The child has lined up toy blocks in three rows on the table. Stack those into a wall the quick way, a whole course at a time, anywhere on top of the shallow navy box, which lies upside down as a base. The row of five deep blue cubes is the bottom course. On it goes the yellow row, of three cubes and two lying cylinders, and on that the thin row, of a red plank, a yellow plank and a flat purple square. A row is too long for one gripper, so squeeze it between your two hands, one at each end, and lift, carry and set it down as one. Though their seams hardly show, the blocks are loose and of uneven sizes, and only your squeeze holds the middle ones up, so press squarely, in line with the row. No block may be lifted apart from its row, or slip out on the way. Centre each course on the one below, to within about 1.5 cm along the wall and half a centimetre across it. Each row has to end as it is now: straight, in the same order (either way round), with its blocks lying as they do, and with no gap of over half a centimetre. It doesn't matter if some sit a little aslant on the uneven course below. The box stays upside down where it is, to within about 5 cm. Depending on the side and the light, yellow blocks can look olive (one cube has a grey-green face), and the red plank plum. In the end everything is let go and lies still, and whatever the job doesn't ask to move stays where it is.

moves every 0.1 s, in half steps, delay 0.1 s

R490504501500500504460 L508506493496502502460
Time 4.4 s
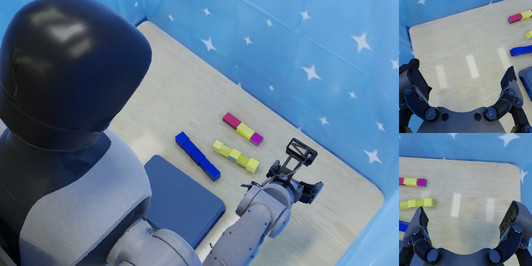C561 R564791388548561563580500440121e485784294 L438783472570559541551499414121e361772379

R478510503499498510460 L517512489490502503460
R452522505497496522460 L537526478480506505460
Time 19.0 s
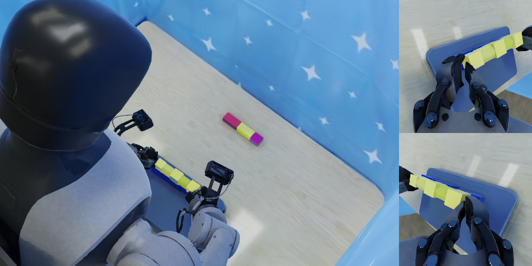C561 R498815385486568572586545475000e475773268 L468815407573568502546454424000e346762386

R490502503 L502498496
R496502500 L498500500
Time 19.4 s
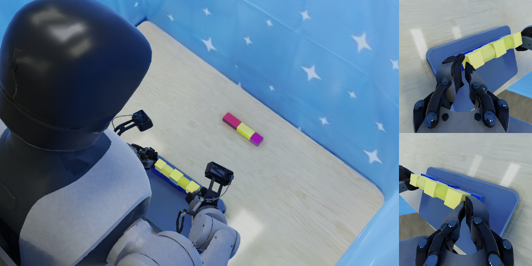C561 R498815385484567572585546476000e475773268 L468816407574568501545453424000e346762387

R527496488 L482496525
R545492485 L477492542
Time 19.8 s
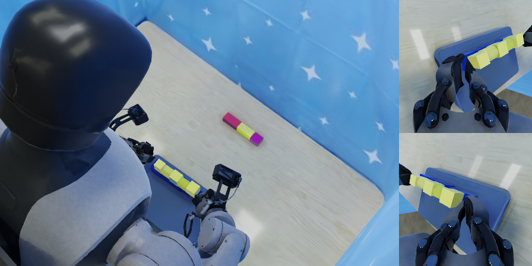C561 R503814383483567572584548476000e479774268 L466815412573568499544451425000e345761390

R600506556494504504500 L555504607493500508500
R592510566492504505500 L567510600493500508500
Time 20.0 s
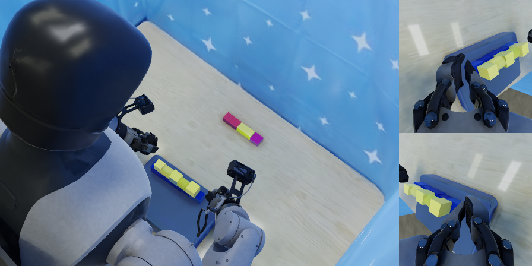C561 R513816387482569570583549473000e485777274 L469816421571571495545450426000e351765396

R581512575492504507500 L576510591493502508500
R577514577492502507500 L580514585491502509500e615536567
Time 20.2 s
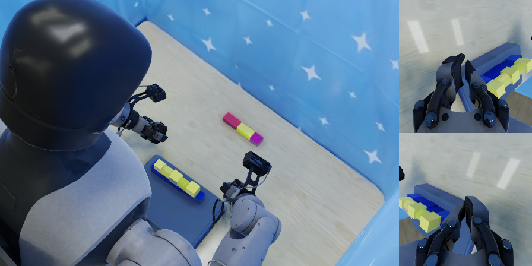C561 R522817393481571568582550470000e493780283 L476818431568573492547449428000e360770403

R573516579492502507500e580498593 L582514583489502509500e618524563
R571516582492504507500e580488591 L583516581489502509500
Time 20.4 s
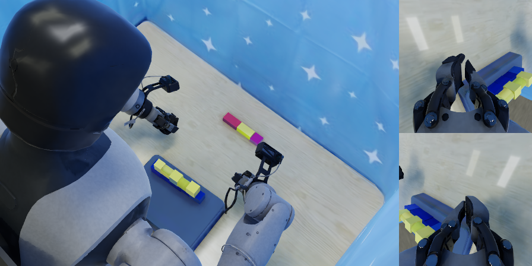C561 R529820401480573566580551468000e500781293 L483820439565575488548448429000e372773410

R573520579490502507500 L583516581489502509500
R573518581491502509500 L583520577489502511500
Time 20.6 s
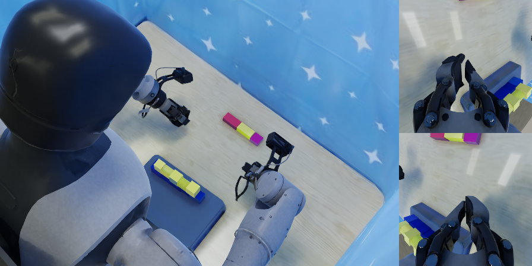C561 R536822408479574563578552465000e507780302 L491822447562577484549446431000e384774417

R567516582493502508500 L579518575489502511500
R563516578492502507500 L575516569489502509500
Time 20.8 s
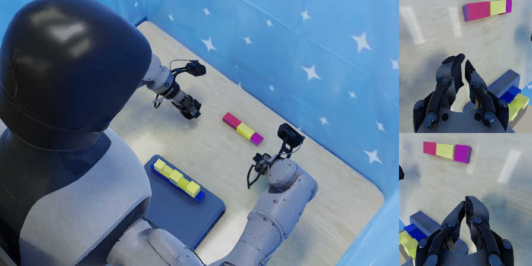C561 R543825416477576561576553463000e513777313 L499825454559578480550445433000e396771423

R546512557496502502500 L554512553494500504500
R531504540 L534506534
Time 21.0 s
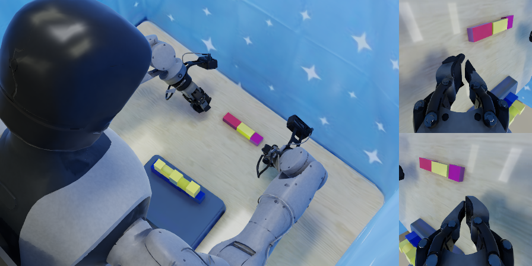C561 R549827423476577559575554461000e517773322 L506827460557579477551444435000e407767428

R513502517 L515504515
R504498506e512492503 L504502506
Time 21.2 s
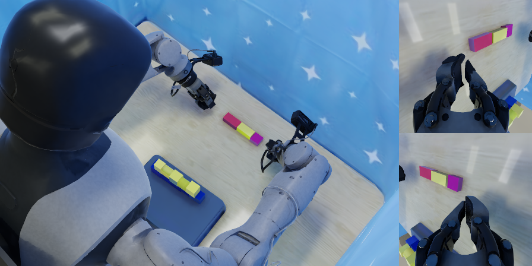C561 R552827426476577559575554461000e519771326 L509827463556579476551444435000e411765430

Re510494497
R504502498
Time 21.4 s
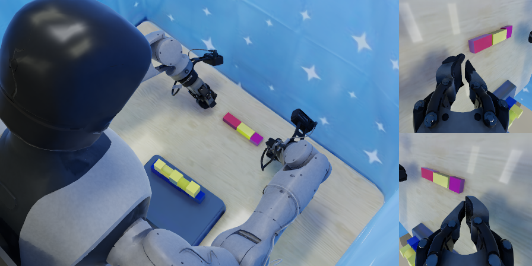C561 R551827426476577560575554461000e520770326 L509827463556579476551444435000e412765430

R504500498
hold
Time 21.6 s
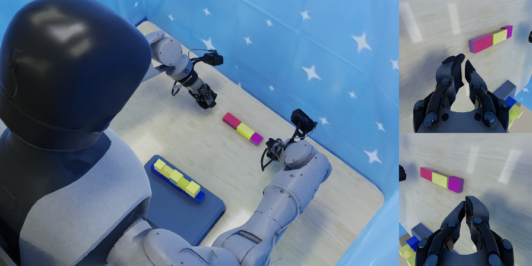C561 R552827426476577559575554461000e520770326 L509827463556579476552444435000e412765430

hold
hold
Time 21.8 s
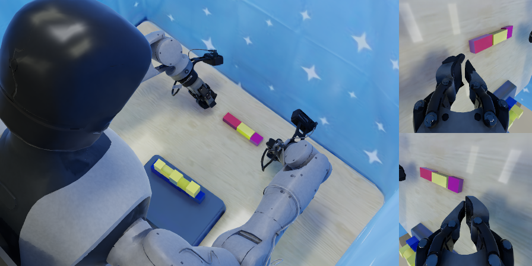C561 R552827426476577559575554461000e520770326 L509827463556579477552444435000e412765430

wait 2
R502508504 L502508502
R503518508 L504518502
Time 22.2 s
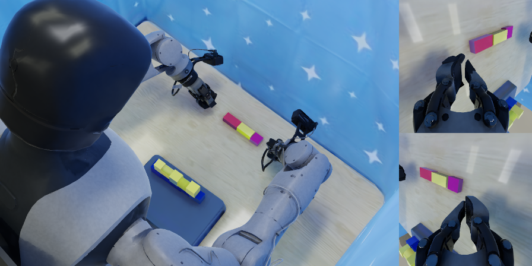C561 R552827426476577559575553461000e520770326 L509828463556579477552444435000e412765430

R489536519 L518534493
R478548527 L529544484
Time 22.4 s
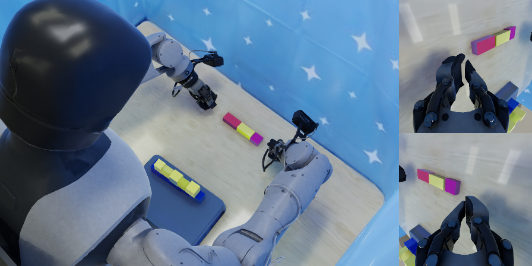C561 R553830427477577560575553461000e520769327 L510830463557579477552444435000e414764430

R468536530 L531534476
R466520528 L529518476
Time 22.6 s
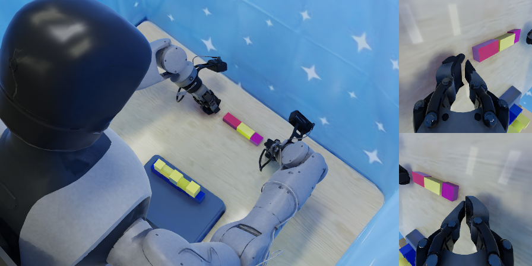C561 R551834430477577560575553461000e520768330 L513835461556579477552444435000e417763429

R471508524 L525504480
R475504518 L521500485
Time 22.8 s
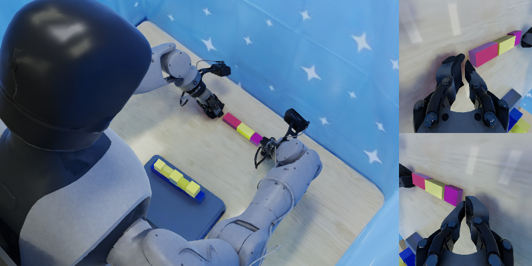C561 R548836432476577560575553461000e519768332 L516836459556579477552444435000e420763429

R479502515 L517498489
R479500515 L515498487
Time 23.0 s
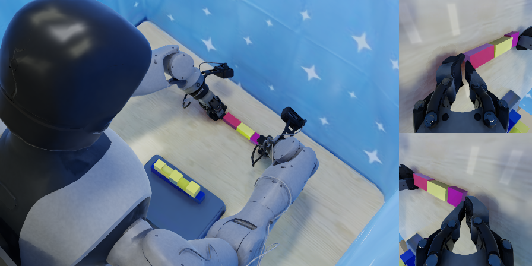C561 R546836434476577559575553461000e518768333 L518836458556579477552444435000e421763428

R487496511 L509494491
R487490509 L509488491
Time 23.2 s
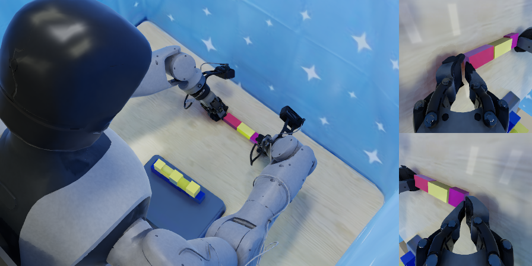C561 R546836434477577559575553460000e517768334 L518836457556580477552445435000e422763428

R484470507 L505466490
R480450503 L503448488
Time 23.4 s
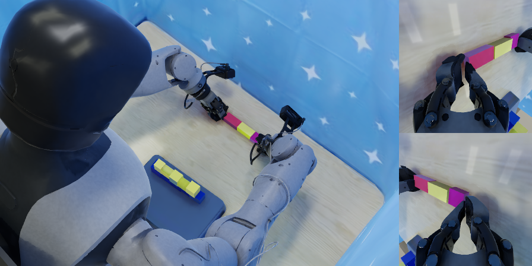C561 R546835434477578559575552459000e517769333 L518835457555580478553445435000e421763428

R469428490502496502500 L490426473500500496500
R454416475502496502500 L475412456
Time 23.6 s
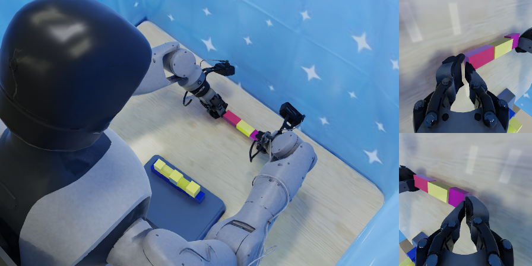C561 R544829433477578558575552459000e517770331 L517830456555581478554446435000e417765427

R439422460504494502500 L460418440500500494500
R431434450504494502500 L449430431
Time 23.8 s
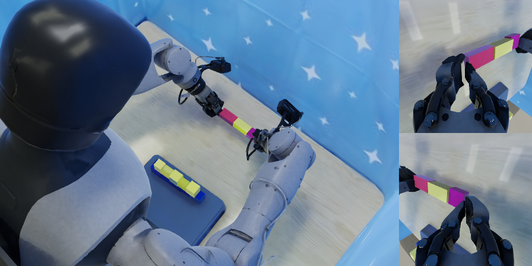C561 R541821430477578558575552460000e516773325 L513822452555581479554446436000e410768426

R422448443502494502500 L441444422498500496500
R418456439504494502500e496514414 L437450420
